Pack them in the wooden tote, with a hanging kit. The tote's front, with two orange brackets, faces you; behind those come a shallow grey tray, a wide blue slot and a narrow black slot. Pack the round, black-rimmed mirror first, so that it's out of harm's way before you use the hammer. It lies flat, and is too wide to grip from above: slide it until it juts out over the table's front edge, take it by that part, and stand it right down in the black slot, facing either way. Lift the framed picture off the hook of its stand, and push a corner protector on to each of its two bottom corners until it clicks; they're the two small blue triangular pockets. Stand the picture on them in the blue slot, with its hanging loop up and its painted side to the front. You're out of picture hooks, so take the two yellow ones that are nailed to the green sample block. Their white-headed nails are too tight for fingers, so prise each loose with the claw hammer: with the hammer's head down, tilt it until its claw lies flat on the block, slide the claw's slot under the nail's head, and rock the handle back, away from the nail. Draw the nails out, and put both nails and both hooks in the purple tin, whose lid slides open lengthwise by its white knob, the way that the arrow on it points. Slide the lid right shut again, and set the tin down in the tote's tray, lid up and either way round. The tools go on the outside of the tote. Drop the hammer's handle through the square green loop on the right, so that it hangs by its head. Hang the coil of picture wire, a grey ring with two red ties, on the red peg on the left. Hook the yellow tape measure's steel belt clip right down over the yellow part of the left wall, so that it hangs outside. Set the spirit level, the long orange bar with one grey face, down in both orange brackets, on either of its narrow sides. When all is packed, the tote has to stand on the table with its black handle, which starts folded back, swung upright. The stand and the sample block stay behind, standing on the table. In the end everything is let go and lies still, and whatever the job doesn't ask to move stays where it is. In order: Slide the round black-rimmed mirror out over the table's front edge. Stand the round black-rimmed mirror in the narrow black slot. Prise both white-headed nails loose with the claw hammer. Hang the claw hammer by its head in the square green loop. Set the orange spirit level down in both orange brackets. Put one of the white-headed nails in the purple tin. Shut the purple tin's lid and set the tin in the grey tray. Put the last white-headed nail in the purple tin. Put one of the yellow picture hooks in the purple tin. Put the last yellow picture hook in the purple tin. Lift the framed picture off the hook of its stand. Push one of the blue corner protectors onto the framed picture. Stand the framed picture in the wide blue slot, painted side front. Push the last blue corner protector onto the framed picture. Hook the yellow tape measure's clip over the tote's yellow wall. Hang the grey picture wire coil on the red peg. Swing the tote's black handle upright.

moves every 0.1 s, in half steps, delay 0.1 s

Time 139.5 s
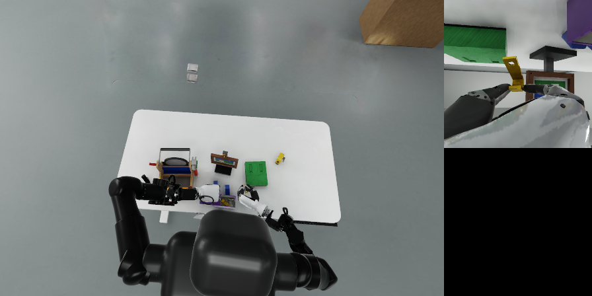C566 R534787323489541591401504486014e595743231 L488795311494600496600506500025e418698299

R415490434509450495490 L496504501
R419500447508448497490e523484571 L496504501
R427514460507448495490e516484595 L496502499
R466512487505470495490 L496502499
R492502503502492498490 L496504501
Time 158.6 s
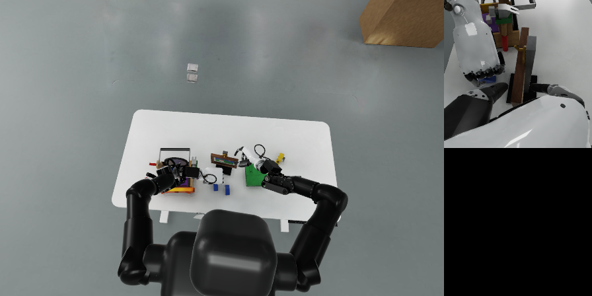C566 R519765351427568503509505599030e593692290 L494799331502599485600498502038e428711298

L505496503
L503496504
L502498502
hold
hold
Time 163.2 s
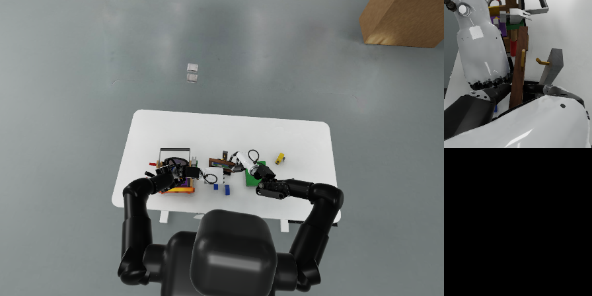C566 R512766345427568503509505599013e591693292 L495795331505599484600496504021e424708298

L463486483490464475490
L461478480489460469490
R524484484505490509490 L455462472487458464490
R546468467511480519490 L455450468484458458490
R574472457513482532490 L457432466481462454490
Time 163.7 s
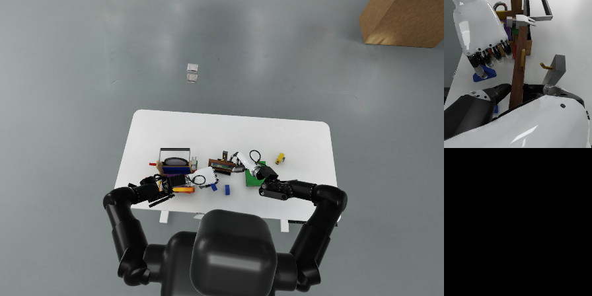C566 R514763342423564501502502600013e595693288 L491786326539590483588469537021e408710289

R580472452516484542490e588536410 L460420463479466453490
R573472447519496546490e572546411 L467404470475472451490e434502421
R558466443519508548490 L472396476472480450490e444504423
R536454432521516547490 L477404481467488452490
R524440430523522545490 L487398496465494453490
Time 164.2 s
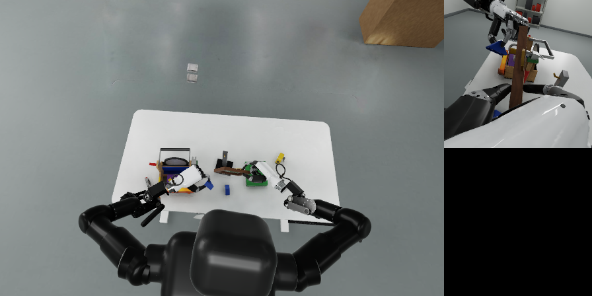C566 R529753329404529504498480598013e612702269 L486759321580557481554447565021e393709274

R509440436520522539490 L499396522463500455490
R500444447517524536490e510602377 L506404538459506457490e504508501
R498458460515524530490 L512424551461510465490e516518516
R497468468512526527490e465612372 L515452548459512470490
R499492482501516518490 L516470542464512477490
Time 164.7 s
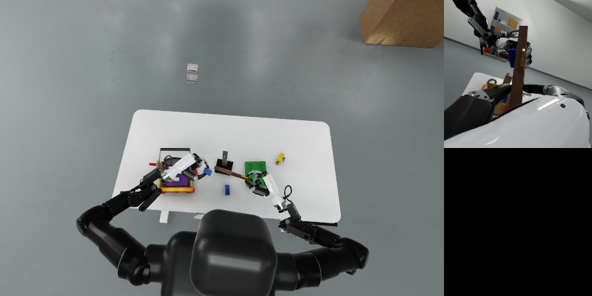C566 R529736315404494527527461588013e614720246 L487734330593508464536460584021e393710274

R501506494495506509490 L515480532469512480490
L508492515484506490490
Re494508487 L505498505e506514497
Re494508487 Le501510494
L499508496
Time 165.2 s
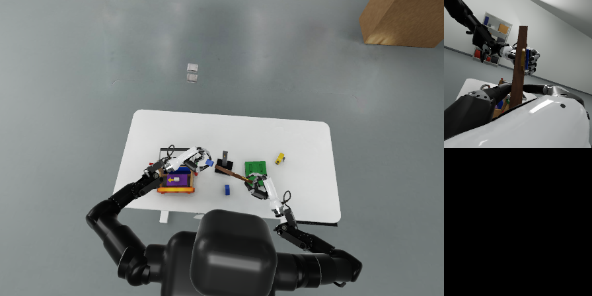C566 R528737314405491529530463588013e611727238 L489730335591496460537467587021e397713277

L499508496
L500506498
hold
hold
hold
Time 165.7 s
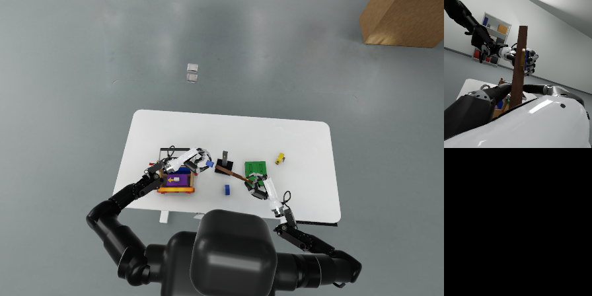C566 R528737315405490529531463588013e611728237 L489731334591496460537468587021e397713277

hold
hold
L502496500
L506494499503500504490
L506494497
L502496500
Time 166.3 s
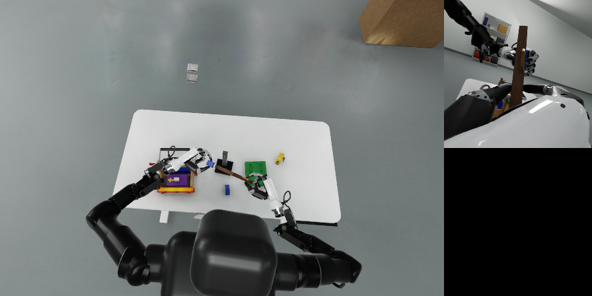C566 R528737315405490529531463588013e611728237 L490731334591497460537468587021e397713277

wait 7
L500500500
L502502498
L505502495
L507502495
L509502495e504522489
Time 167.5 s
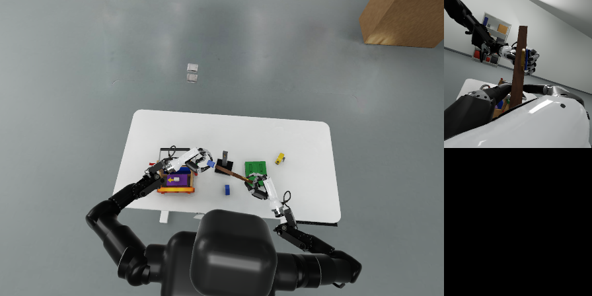C566 R528737315405491529531463588013e611728237 L490731334592498460537468587021e397713277

L511502492e506526487
L514508488
L517504489
L511500494
L505500495
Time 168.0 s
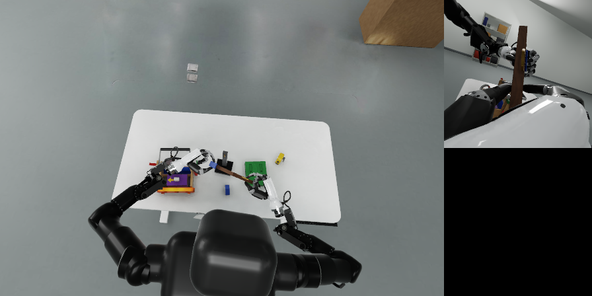C566 R528737315405491529531463588013e611728237 L493731333592499460538468587021e398716276

hold
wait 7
L508500497
L513500494
L517502493
L519504493500500498490
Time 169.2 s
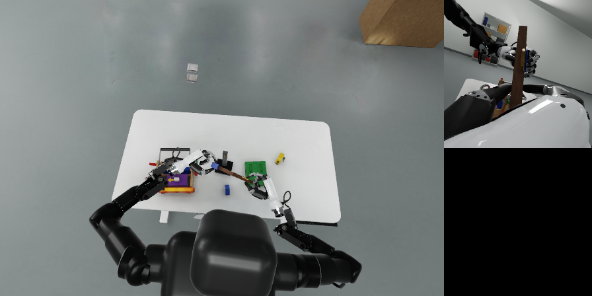C566 R529737315405491529531463588013e611728237 L495731332592498460537468587021e398717276

L521504491e509520495
L521502491e509520493
L513502494
R497500496 L507500493
R495498497 L499498494
